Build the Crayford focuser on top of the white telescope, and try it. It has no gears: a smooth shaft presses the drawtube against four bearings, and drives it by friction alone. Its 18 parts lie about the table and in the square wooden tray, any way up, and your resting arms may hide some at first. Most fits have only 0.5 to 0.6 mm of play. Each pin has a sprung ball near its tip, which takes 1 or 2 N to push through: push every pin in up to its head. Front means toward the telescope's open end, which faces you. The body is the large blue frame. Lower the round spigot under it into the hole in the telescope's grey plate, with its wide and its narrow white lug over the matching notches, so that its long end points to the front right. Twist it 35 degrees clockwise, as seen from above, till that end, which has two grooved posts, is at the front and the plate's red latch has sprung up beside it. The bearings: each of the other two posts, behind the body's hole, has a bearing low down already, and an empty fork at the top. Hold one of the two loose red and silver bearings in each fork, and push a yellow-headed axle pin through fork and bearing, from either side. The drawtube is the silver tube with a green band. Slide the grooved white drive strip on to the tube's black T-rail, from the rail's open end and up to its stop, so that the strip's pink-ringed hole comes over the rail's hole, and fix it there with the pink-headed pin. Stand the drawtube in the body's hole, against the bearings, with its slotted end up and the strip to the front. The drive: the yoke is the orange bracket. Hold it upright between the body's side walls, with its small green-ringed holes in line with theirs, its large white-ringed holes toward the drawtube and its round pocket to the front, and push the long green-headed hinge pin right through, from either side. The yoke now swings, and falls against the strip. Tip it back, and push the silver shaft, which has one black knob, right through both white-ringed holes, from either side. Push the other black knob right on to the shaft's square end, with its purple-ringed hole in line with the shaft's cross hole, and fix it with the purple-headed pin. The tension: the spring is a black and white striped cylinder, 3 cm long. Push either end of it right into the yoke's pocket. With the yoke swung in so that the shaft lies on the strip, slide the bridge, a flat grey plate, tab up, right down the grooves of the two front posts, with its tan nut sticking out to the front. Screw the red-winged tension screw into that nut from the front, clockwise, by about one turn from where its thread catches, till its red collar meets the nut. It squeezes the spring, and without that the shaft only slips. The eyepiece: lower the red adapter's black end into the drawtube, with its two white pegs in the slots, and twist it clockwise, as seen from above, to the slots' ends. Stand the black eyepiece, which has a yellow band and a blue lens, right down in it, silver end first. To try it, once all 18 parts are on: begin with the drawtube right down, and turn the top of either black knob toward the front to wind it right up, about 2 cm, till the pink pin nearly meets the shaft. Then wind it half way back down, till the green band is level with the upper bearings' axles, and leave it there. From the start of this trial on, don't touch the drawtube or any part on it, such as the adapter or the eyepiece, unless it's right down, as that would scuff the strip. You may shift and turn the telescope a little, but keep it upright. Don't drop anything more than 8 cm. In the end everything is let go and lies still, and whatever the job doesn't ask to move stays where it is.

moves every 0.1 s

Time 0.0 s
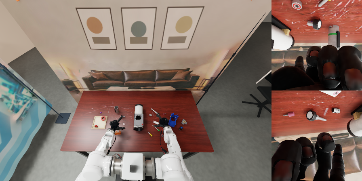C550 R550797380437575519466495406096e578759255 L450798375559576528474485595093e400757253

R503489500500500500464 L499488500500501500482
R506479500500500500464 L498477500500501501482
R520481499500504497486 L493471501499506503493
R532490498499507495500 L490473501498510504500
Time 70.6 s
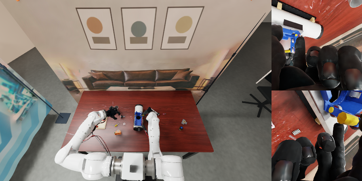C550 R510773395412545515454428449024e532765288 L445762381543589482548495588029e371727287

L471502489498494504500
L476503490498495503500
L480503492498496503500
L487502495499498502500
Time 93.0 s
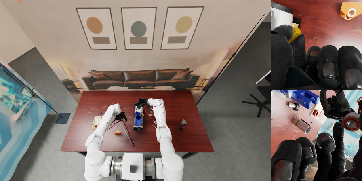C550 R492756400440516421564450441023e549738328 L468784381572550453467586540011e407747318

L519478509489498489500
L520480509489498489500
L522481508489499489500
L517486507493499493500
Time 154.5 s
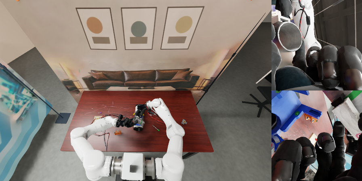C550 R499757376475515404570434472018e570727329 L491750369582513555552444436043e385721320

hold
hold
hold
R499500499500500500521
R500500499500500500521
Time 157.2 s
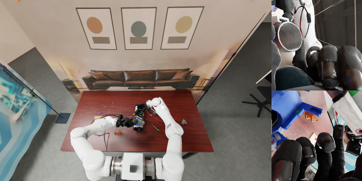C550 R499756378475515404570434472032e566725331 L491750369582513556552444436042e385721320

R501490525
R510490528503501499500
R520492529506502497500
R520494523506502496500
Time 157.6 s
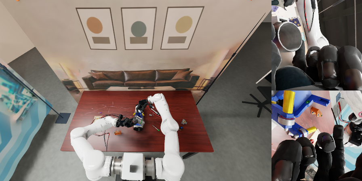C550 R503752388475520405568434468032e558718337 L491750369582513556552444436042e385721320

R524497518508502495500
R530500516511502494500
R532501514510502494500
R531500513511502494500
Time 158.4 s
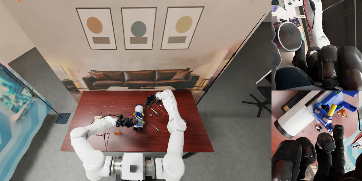C550 R526752400475551417555437445032e570711335 L491750369582513556552444436042e385721320

R532505511510501492500
R529507511510501494500
R530510513512502493500
R529510510510502494500
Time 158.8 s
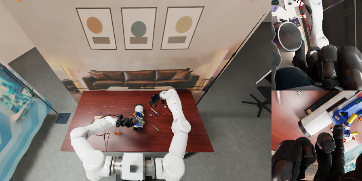C550 R538754405479565427547442434032e577710332 L491750369582513556552444436042e385721320

R527513509510501494500
R529518510512502493500
R526517508510502494500
R523521506509502494500
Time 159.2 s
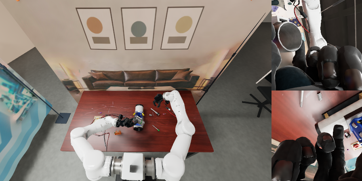C550 R548760409483578439541449424032e583711328 L491750369582513556552444436042e385721320

R522526507511501494500
R521525505509501494500
R519527504509502494500
R518531505511502494500
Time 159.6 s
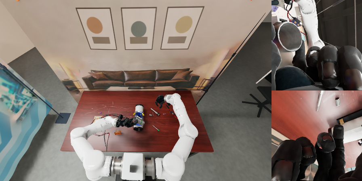C550 R555769413489587453535459416032e588714323 L491750369582513556552444436042e385721320

R516529502509502494500
R514531501509502494500
R513533503511501494500
R513532500508501494500
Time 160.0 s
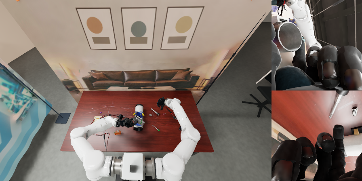C550 R561780415496594467529470409032e592718318 L491750369582513556552444436042e385721320

R512533499509502494500
R511535501511502494500
R510534498508501494500
R509534498509501494500
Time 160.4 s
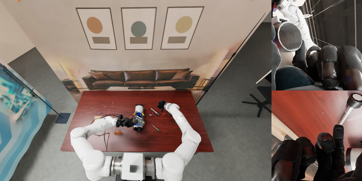C550 R565791417503598482525482405032e594723314 L491750369582513556552444436042e385721320

R510536501511502494500
R510535497508502494500
R508531497507501495500
R507527499508501495500
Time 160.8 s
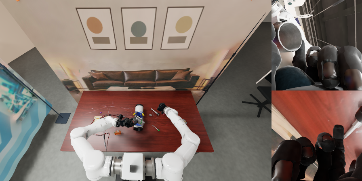C550 R568802418510599496521494403032e594727312 L491750369582513556552444436042e385721320

R507526498506501495500
R505522497504501496500
R505518498502501498500
R504515498
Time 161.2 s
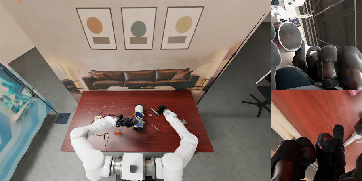C550 R569809418514599502520499402032e592730311 L491750369582513556552444436042e385721320

R505513498501500499500
R504511498
R504511497500501498500
R504510499
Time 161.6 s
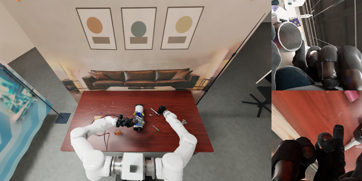C550 R570812418515599503520500402032e591732312 L491750369582513556552444436042e385721320

R503510499500500499500
R504508498
R503506497
R502504498
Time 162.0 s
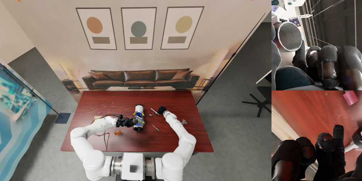C550 R571814418515599504520501402032e590733312 L491750369582513556552444436042e385721320

R502503498
R502503498
R502503498
R502502499
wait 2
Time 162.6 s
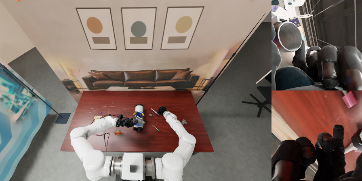C550 R571815418516599503520500402032e589733312 L491750369582513556552444436042e385721320

hold
hold
R503506500501502499491
R506510501501503499491
R507512501501503499500
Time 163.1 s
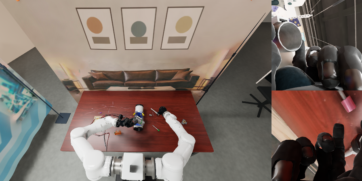C550 R573817418517598504517501402026e588734312 L491750369582513556552444436042e385721320

R505507501
R503506500
R502506501
R503507501
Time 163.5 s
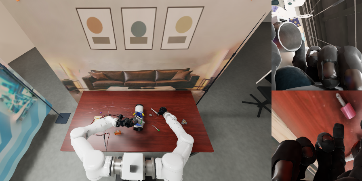C550 R574819418517598505516502401026e586735313 L491750369582513556552444436042e385721320

R503507500
R503507500
R502507500
R501505500
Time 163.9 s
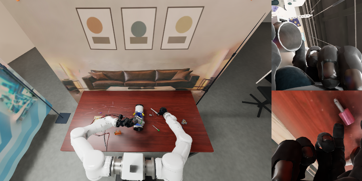C550 R575822418517598505516502401026e584736314 L491750369582513556552444436042e385721320

R501502500
hold
hold
R500503499499501500490
R501505499499502500490
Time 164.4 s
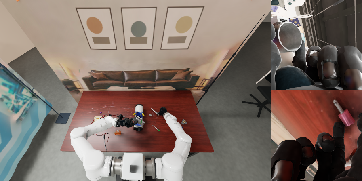C550 R575822418517598504516501401018e584736314 L491750369582513556552444436042e385721320

R500504499
R500502499
R500501499
hold
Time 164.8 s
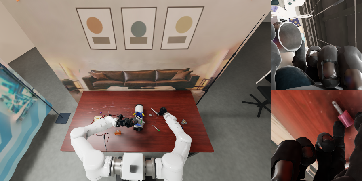C550 R575823418517598504515501401015e584737314 L491750369582513556552444436042e385721320

hold
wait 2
R500500499500500500492
R500500499500500500492
hold
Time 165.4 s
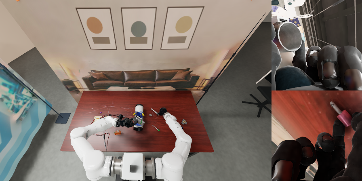C550 R575823418517598504515501401010e584737314 L491750369582513556552444436042e385721320

hold
hold
R500499500500500500506
hold
hold
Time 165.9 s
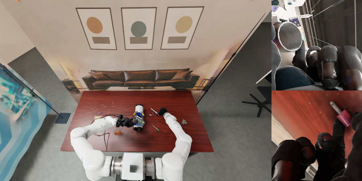C550 R575823418517598504515501401010e584737314 L491750369582513556552444436042e385720319

hold
L500499500497498502490
L501497501494496503490
L500494500491495505490
L500494500489494506490
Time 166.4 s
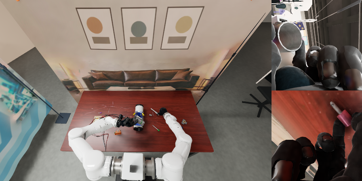C550 R575823418517598504515501401010e584737314 L492749370578523559559441445042e382718317

L500492500488493507490e486491485
L500492500486493508490e486491485
L500489500486492508490
L501490500486492508490
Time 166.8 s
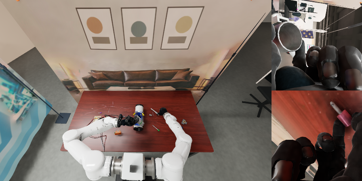C550 R575823418517598504515501401010e584737314 L492747370567545559572440465042e377714313

L501488500487493507490
L501489500487493508490
L501488501486492508490
L502487501486492508490
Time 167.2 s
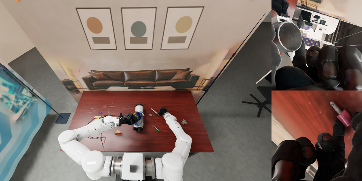C550 R575823418517598504515501401010e584737314 L493744371553565554582444487042e374709311

L502488501487493508490
L503488500488493508490
L503489501489493507490
L503489500489494506490
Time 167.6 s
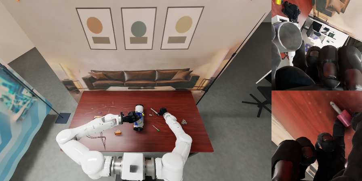C550 R575823418517598504515501401010e584737314 L493742371539580545588453506042e374705311

L503491500491496505490
L503492500494497505490
L502495501497498503490
L502496500
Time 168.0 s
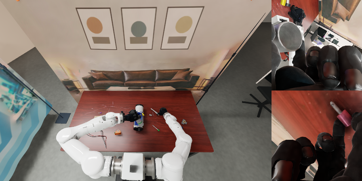C550 R575823418517598504515501401010e584737314 L494740371533586540590459514042e375703313

L501498500
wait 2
L501497500501500503490
L501495500501499507490
L502489499503499510490
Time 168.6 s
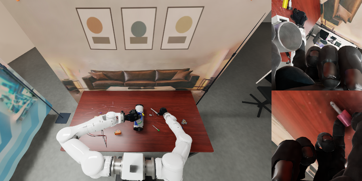C550 R575823418517598504515501401010e584737314 L494739371526587541593465515042e376701314

L503486499504499512490
L504483499506498515490
L505481499507498516490
L508479498509498516490
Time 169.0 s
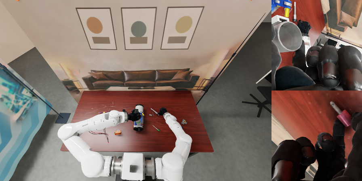C550 R575823418517598504515501401010e584737314 L494734371505588548597485517042e380696320

L509479498510498516490
L514485496511498515490
L516490495513498514490
L515503493513498513490
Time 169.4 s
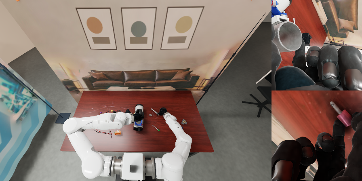C550 R575823418517598504515501401010e584737314 L497729371485577562598502522042e389690328

L513513494513498513490
L510519494514498511490
L509520494515498510490e529510520
L507523493515497509490e529515519
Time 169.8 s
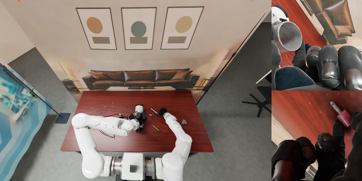C550 R575823418517598504515501401010e584737314 L500734371471558576595510529042e400690336

L507525493515497507490
L506525493515497505490
L505525494515496504490
L504518494508498503490
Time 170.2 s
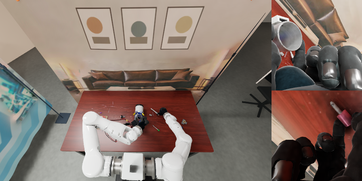C550 R575823418517598504515501401010e584737314 L501741370463538585593507537042e412697341

L504517495507499502490
L501513499511497500490
L501518497509497501490
L502516497507497500490
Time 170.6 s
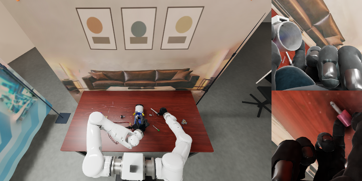C550 R575823418517598504515501401010e584737314 L502745369460526588591501541042e418702343

L501512498507497499490
L501512498507497499490e509524499
L501509499505499500490e504522498
L499511499504498500490
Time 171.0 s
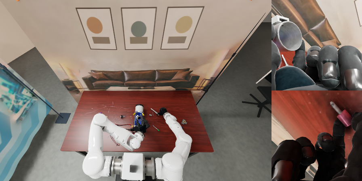C550 R575823418517598504515501401010e584737314 L503748369458518589590495544042e422709343

L499509499506497499490
L500509499504498499490
L501506498e500510498
L499502500e497507498
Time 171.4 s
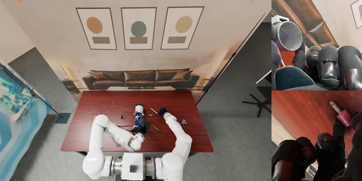C550 R575823418517598504515501401010e584737314 L503750369457515589589492545042e424713343

L498502501
hold
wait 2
R500489499
R499477498
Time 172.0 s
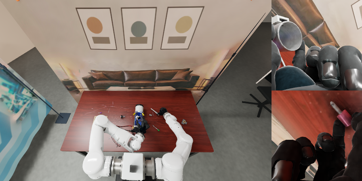C550 R575820417518598503515500401010e587735313 L502750369456515589589492545042e423714342

R496464498499501501500
R492457499497501502500
R487448498492502504500
R484442497488504506500
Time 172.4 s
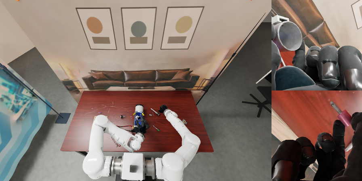C550 R572804415514599492511490401010e595727310 L502750369456515589589492545042e423714342

R481437498487504506500
R480437498487504506500
R478439497487505506500
R477440496487505506500
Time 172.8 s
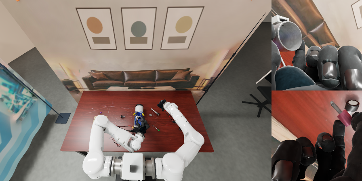C550 R565782412503595470505470405010e597719313 L502750369456515589589492545042e423714342

R473443495487505506500
R470444494487505507500e487490518
R465448492486505507500e483491520
R462451491486505507500
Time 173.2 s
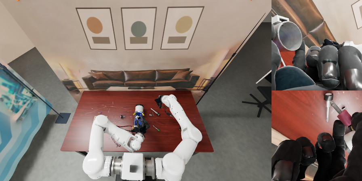C550 R552761408491586450502450413010e592715320 L502750369456515589589492545042e423714342

R457458489486505506500
R454463487486505506500
R457475488488504506500
R464482490490504505500
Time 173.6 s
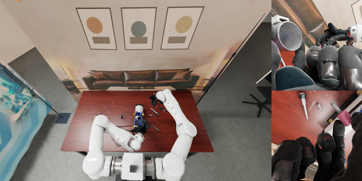C550 R535749403481574436501435424010e584711327 L502750369456515589589492545042e423714342

R468487489490504504500
R477491493494503503500
R476494493494502503500
R471494490492503503500
